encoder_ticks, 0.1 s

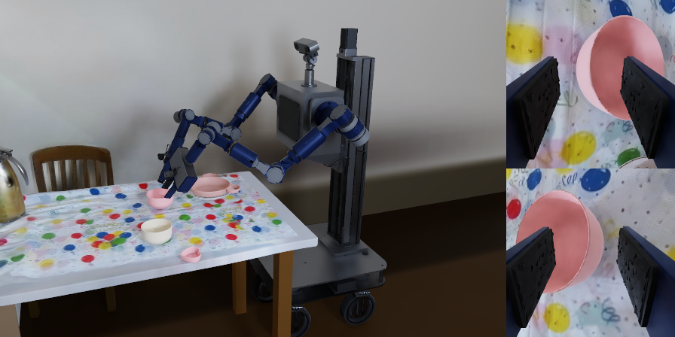R joints -45 102 81 -69 17 77 25, 697 -29 87, 50 44 -74, 0 -86 -51, 40. L joints -137 -100 115 -74 -23 83 -42, 701 116 90, 41 -45 -79, 3 -86 51, 39. Torso joints 385. Base. Camera 974 1885 825, -31 -89 -34, -94 33 0
1538,3205,2966,1262,2238,2927,2330,40,491,906,3361,1210,1783,2995,1570,39,385,0,0,2048

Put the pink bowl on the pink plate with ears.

1548,3211,2970,1300,2235,2905,2323,40,485,906,3361,1242,1782,2974,1581,40,385,0,0,2048
